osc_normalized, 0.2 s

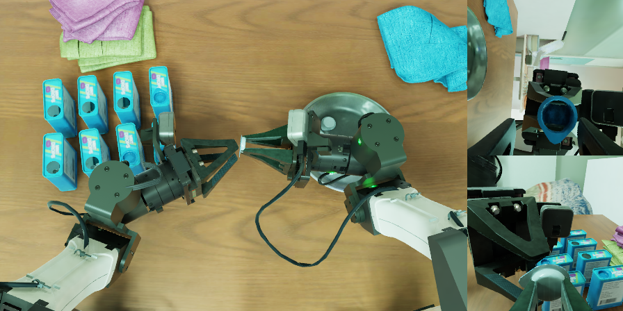R 285 -3 221, 11 99 -1, 99 -11 6, 16. L 276 28 215, 47 -88 -2, 4 -1 100, 43. Camera 28 38 915, 33 -2 -94, 0 -100 2

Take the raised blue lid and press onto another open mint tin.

[0.001, 0.000, -0.006, 0.000, 0.000, 0.000, 0.82, 0.003, -0.024, -0.001, 0.009, 0.003, 0.002, 0.05]
